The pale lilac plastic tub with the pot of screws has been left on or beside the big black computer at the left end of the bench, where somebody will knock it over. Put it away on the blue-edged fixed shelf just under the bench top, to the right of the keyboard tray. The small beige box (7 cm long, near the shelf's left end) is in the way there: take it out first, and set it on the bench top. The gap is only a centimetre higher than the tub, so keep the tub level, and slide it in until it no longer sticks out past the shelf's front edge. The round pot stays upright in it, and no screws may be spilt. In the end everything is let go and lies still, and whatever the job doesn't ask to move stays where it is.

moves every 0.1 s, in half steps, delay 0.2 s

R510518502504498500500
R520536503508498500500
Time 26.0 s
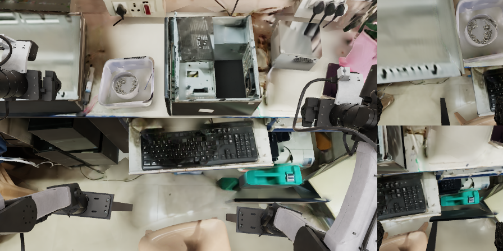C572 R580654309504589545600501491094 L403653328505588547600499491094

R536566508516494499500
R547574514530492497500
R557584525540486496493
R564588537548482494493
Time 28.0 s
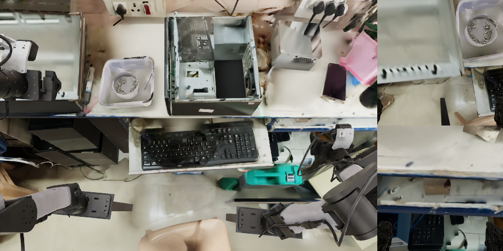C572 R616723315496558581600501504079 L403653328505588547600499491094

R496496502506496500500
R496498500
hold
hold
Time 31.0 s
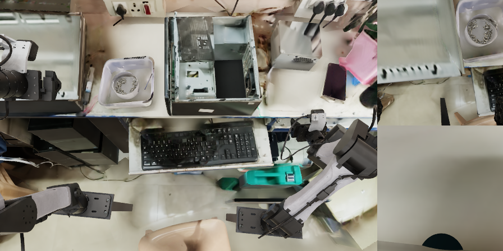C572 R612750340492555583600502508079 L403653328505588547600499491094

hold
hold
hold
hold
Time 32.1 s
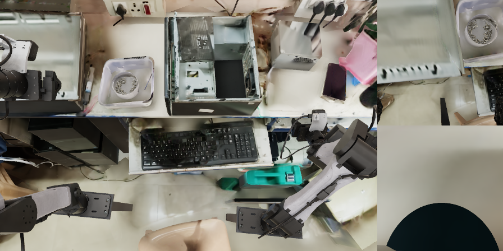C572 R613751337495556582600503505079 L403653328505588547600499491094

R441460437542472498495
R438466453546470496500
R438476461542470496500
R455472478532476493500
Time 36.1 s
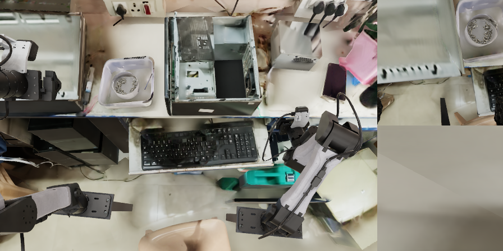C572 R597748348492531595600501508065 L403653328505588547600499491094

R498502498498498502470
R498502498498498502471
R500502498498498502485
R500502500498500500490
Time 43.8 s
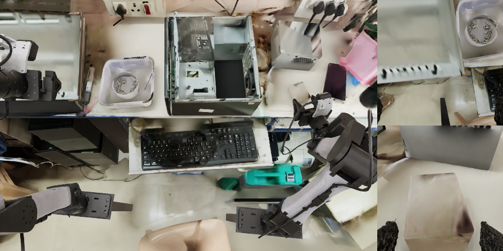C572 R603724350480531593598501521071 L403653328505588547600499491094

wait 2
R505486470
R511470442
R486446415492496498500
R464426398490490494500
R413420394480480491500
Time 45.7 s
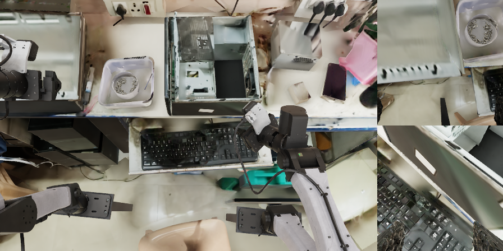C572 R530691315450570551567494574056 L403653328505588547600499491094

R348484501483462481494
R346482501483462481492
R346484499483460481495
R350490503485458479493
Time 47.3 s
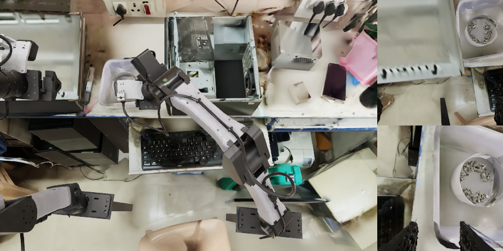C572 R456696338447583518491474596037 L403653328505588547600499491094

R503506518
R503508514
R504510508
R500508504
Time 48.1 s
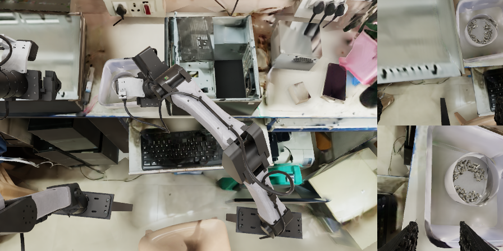C572 R456697340447583519490472595037 L403653328505588547600499491094

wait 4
R492520500490500498500
R484540501482502495500
R478564499474504491500
R483584487465504486500
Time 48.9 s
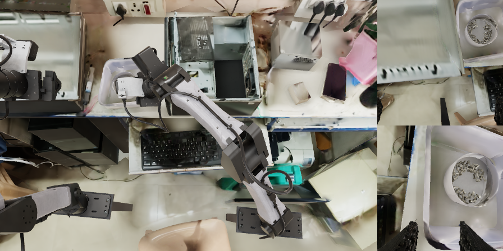C572 R454697343447582520491471595037 L403653328505588547600499491094

R487584477467504487500
R489572470470504491500
R494562466476502493500
R489548471482502495500
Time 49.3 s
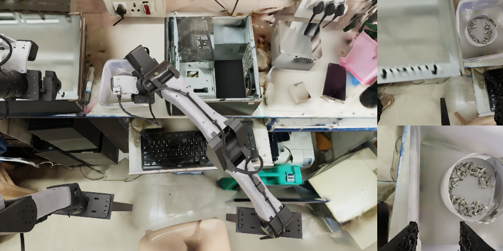C572 R451710346451586514491480598037 L403653328505588547600499491094

R483558473484502497500
R481570475486500495500
R485570473486500495500
R489568473484500493500
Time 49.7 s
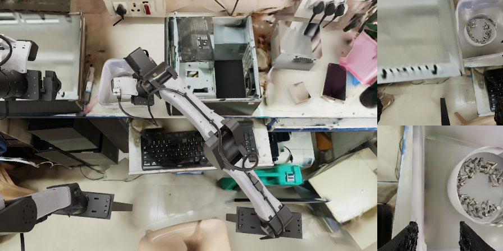C572 R449711346450585513493481598037 L403653328505588547600499491094

R495570472484500491500
R499570470482500489500
R501570470482500489500
R501570470482500489500
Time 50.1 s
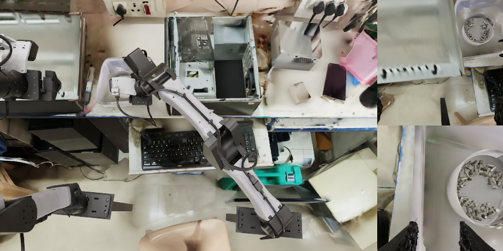C572 R448711346448584514493479598037 L403653328505588547600499491094

R503568470485500487500
R503568470485500487500
R505568470485500487500
R505568470485500487500
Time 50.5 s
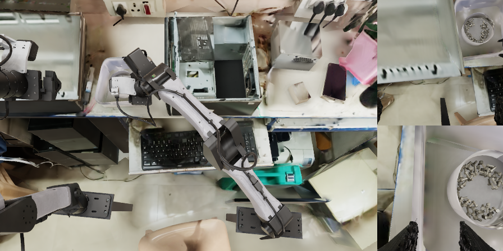C572 R447711346447584514493480598037 L403653328505588547600499491094

R505568470485500487500
R507566470485498487500
R509566470485498485500
R500500500500500500500
hold
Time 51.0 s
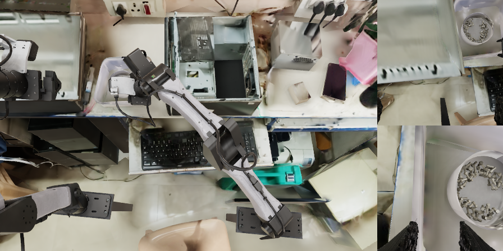C572 R446711346447583514494479598037 L403653328505588547600499491094

hold
R500504498
R500504498
R500500490496500500500
R501494482
R501496472488502499500
R504498462482502497500
R504504464482502497500
R502510464484500497500
R499518468486498497500
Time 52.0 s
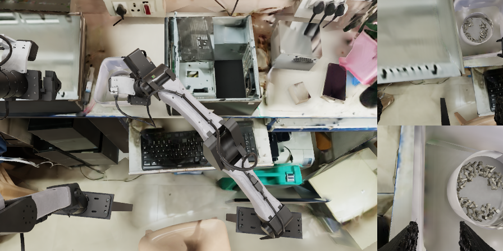C572 R446711346446583514496480598037 L403653328505588547600499491094

R497526468486498497500
R497538470486498495500
R497550472486498493500
R497560474488498491500
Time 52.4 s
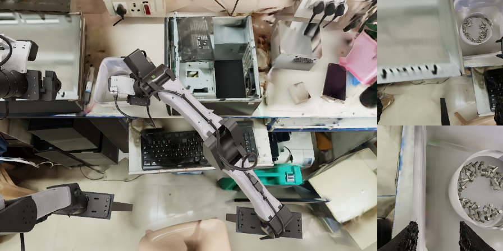C572 R445711346444582513496482598037 L403653328505588547600499491094

R495572476488498491500
R499572476486498491500
R505570474486498489500
R509572472485498485500
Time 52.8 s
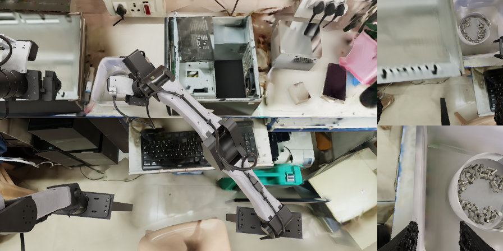C572 R443711346442580514496481598037 L403653328505588547600499491094

R513572473485500485500
R515572473485500483500
R515564475487500483500
R510500494
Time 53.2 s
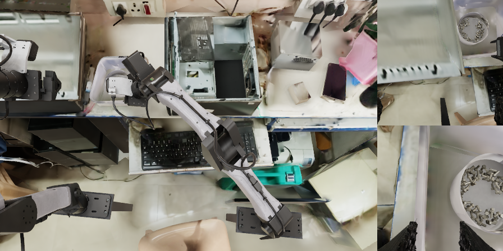C572 R443720343445583508494486599037 L403653328505588547600499491094

R514472505
R516472505
R516474507
R514474505
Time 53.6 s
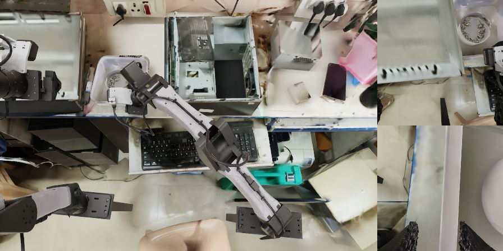C572 R442723341446584508493487599037 L403653328505588547600499491094

R514474505
R510474504
R506476508
R500476510504502504500
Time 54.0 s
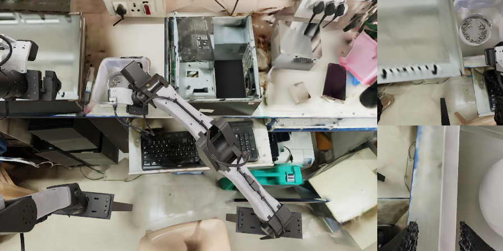C572 R444723341449586506493489599037 L403653328505588547600499491094

R494476510506500506500
R490476510506500508500
R488476509506500508500
R490478508506500506500
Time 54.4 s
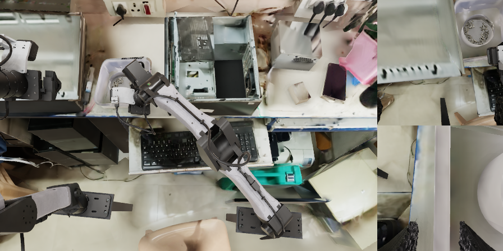C572 R445723341450586505494490599037 L403653328505588547600499491094

R488480505506498506500
R488480505506498506500
R488482505506498506500
R490486504504498506500
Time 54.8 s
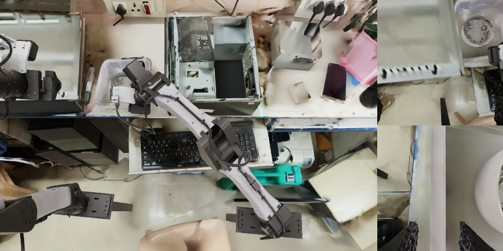C572 R446722341450586506495490599037 L403653328505588547600499491094

R490492504504498504500
R490496504
R492500502
R492500502
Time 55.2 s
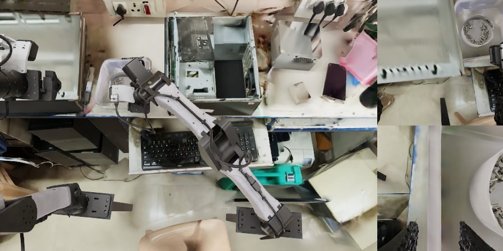C572 R445721341449585507495489599037 L403653328505588547600499491094

R494500502
R494502500
R494504500
R496504498
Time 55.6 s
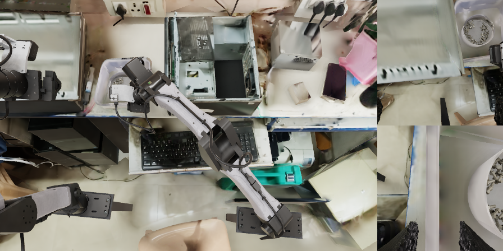C572 R445720342448585508495488599037 L403653328505588547600499491094

R498506498
R500510496
R500512496
R500512496
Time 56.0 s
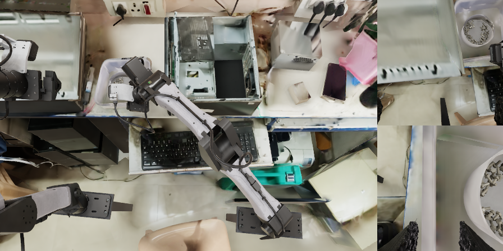C572 R444719342447584508495487599037 L403653328505588547600499491094

R500512490498500500486
R501514486498500500486
R503514486498500498470
R500496490500500500477
R500488490500500500493
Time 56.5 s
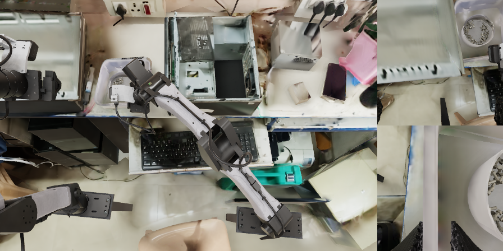C572 R445722342448585508495488599016 L403653328505588547600499491094

R500488492
R500488492
R500488492
R501472488
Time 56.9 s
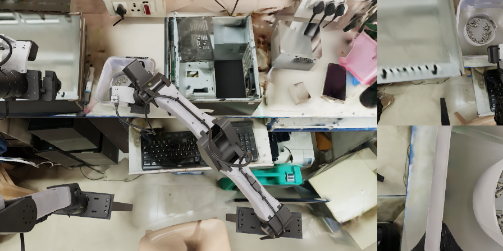C572 R445722342448585508495488599005 L403653328505588547600499491094

R501458488
R499444480
R499428476
R499418468
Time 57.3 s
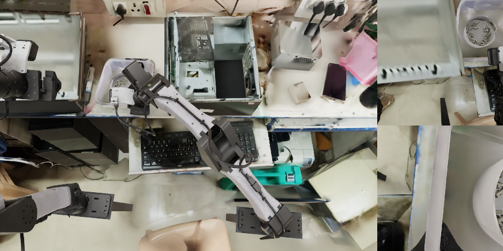C572 R445722339449586506494490599005 L403653328505588547600499491094

R498416464504502504497
R499432476506502504497
R498452494506504504497
R504472508506506502497
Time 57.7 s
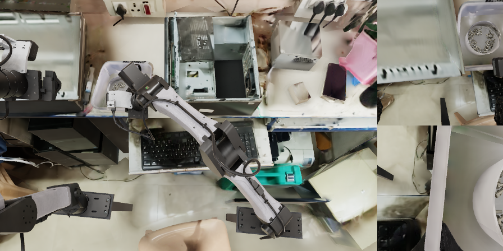C572 R444714332448586505492490599005 L403653328505588547600499491094

R503482514504506502497
R501478516506506502497
R501474518506504504497
R499476516506504504497
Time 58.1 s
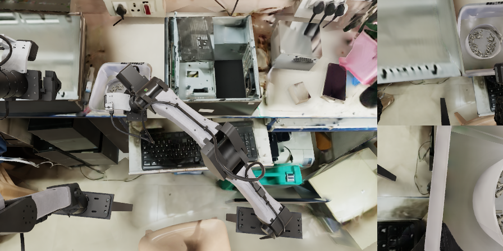C572 R444714331449586504492491599005 L403653328505588547600499491094

R499474514506502504497
R499476514506502504497
R497476512506502504497
R497480512506502504497
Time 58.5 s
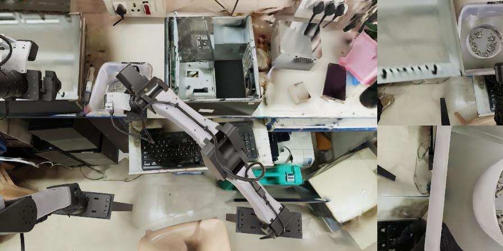C572 R444713331449586505493490599005 L403653328505588547600499491094

R498488510
R498494506
R496500504
R496502502
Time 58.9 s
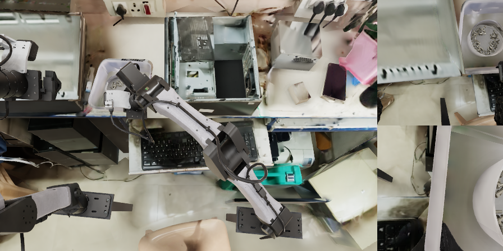C572 R444710333448585507494488599005 L403653328505588547600499491094

hold
hold
R500504498
R500504498
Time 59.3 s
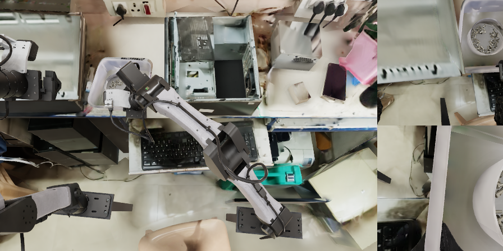C572 R444710333447585508495487599005 L403653328505588547600499491094

R500506498
R502506498
R502506498
R502506498
R501506468498502498497
R501506440496504498497
R498504402496508498497
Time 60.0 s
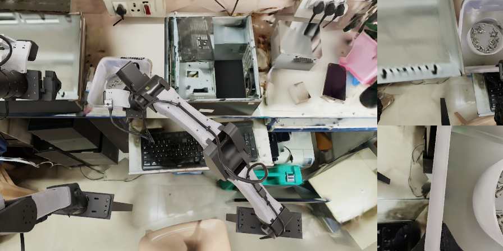C572 R444710333447584508495487599005 L403653328505588547600499491094

R483494379500508500497
R476490369502510504497
R476490373502512504497
R487496383502520504497
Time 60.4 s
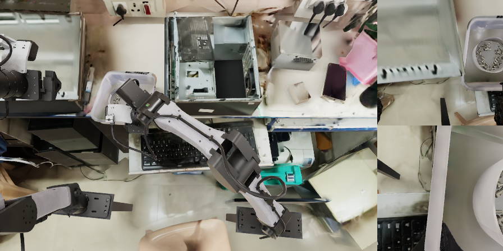C572 R446711314451587507497490599005 L403653328505588547600499491094

R497504390502524502497
R525508395502536500497
R545510398502544500497
R577508423502554500497
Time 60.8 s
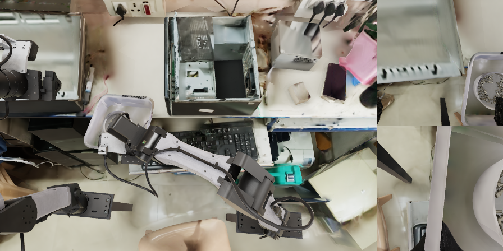C572 R446710292451586509503491600005 L403653328505588547600499491094

R596506450504564500497
R611508483504568500497
R620512505506572500497
R630518514506572498497
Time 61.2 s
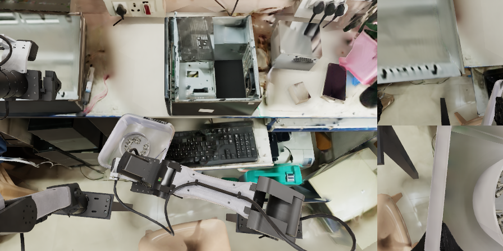C572 R460710278454587520526492596005 L403653328505588547600499491094

R640520514506570496497
R645522516506568494497
R653524517504564492497
R661528523505560488497
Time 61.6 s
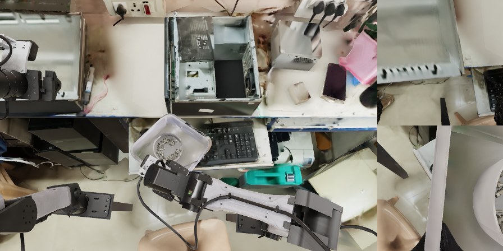C572 R480709278461585534556493582005 L403653328505588547600499491094

R671534526503558484497
R679538534501554480497
R679540532499548478497
R679540530499542476497
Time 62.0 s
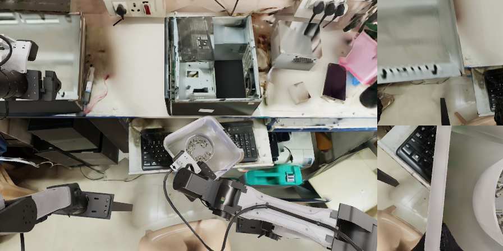C572 R501709281467583544577496564005 L403653328505588547600499491094

R677542524497538474497
R675544518493534474497
R670546511491528472497
R662550501487522473497
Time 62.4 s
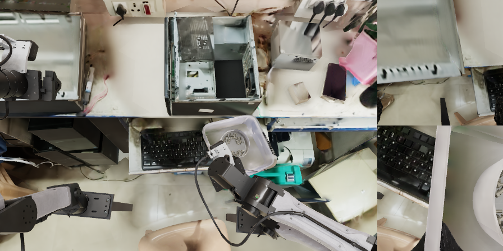C572 R526709290478581554591497541005 L403653328505588547600499491094

R652552493483514475497
R643554488479506479497
R631556484479498481497
R617556481479490487497
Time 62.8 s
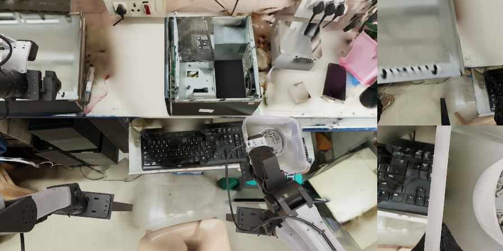C572 R553711295496581559598493516005 L403653328505588547600499491094

R605556483480482491497
R596550492486476495497
R590550502490472500497
R582550512496470500497
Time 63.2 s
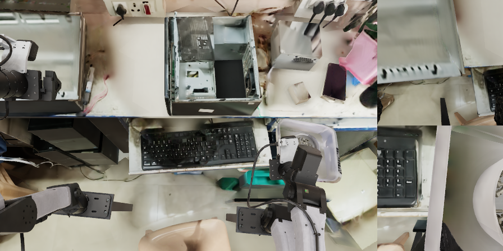C572 R577717292508585553599488504005 L403653328505588547600499491094

R581544522504470498497
R565548531510472496497
R558548539514476495497
R534558540514478495497
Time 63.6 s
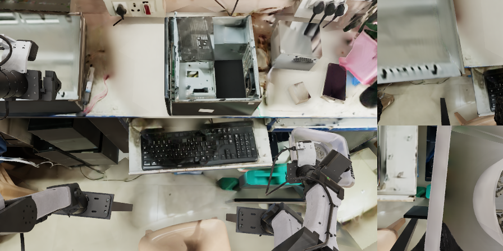C572 R591728290504589546599492507005 L403653328505588547600499491094

R515568533510482496497
R501572526508484498497
R489578518506488502497
R485558511506488502497
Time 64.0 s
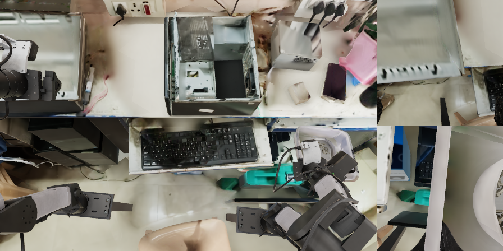C572 R598737294505587549599488511005 L403653328505588547600499491094

R486534509506490502497
R484514509506490502497
R480514505502490506497
R472518499500490510497
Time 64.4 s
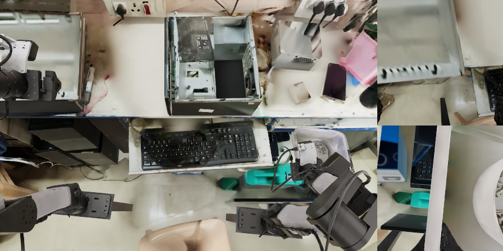C572 R599742296507585551598485511005 L403653328505588547600499491094

R468520495497490512497
R470520493498490510497
R476516493496492508497
R486510493498496506497
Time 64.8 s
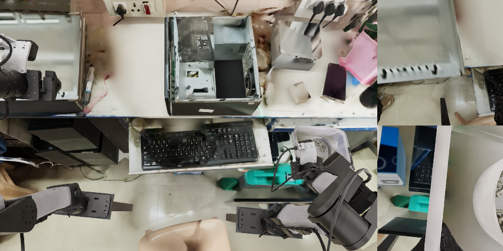C572 R598743296504585552598487514005 L403653328505588547600499491094

R494504498
R498502498
hold
R500502496
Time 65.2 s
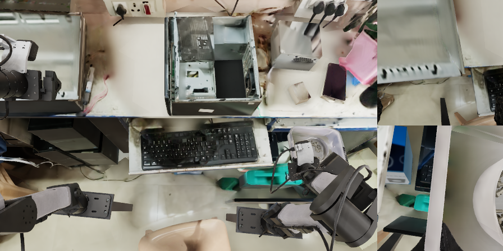C572 R596744296501585552598489516005 L403653328505588547600499491094

hold
R500504506
R499506516
R501504526
R510498538
R522492549504506494497
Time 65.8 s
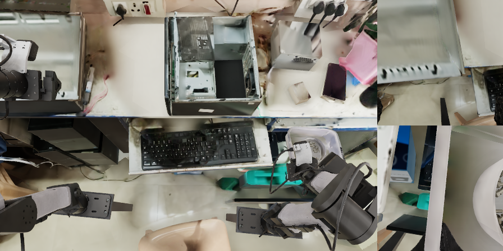C572 R593746296497587550598492519005 L403653328505588547600499491094

R530490553504508492497
R530492555502510492497
R528492557502512492497
R527494563502512492497
